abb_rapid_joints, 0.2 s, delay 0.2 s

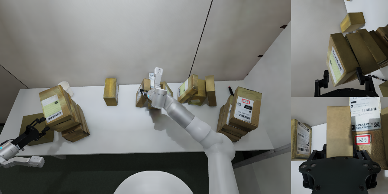R joints 74 8 -65 -66 123 26 -63, 632 40 182, 61 27 -75, -1 -94 -35, 43. L joints 45 58 -76 -98 -9 -44 -62, 362 504 327, 83 -40 -38, -34 17 -92, 60. Camera 105 -3 1030, 50 5 -87, 2 -100 -4
T_ROB_R: MoveAbsJ [73.9,8.5,-64.5,-66.5,123.5,26.2,-63.3], vmax, fine, tool0;
T_ROB_R: g_MoveTo 42.8;
T_ROB_L: MoveAbsJ [45.3,58.4,-75.7,-97.7,-8.6,-44.4,-61.5], vmax, fine, tool0;
T_ROB_L: g_MoveTo 60.2;

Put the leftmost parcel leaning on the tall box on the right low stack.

T_ROB_R: MoveAbsJ [76.3,11.7,-61.2,-73.3,127.6,28.3,-66.6], vmax, fine, tool0;
T_ROB_R: g_MoveTo 0.0;
T_ROB_L: MoveAbsJ [50.4,55.9,-81.2,-97.5,-12.5,-47.0,-60.9], vmax, fine, tool0;
T_ROB_L: g_MoveTo 60.6;
